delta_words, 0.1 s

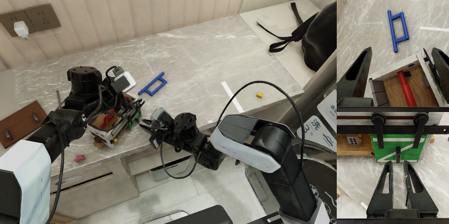R -78 633 337, -83 27 49, 51 0 86, 15. L -113 534 401, 49 52 70, 58 41 -71, 76. Camera 675, 0 85 52, 100 0 0

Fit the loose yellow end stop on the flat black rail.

R right 22 up 6 near 7 tipnear 1 cw 7 open 1 L open 1
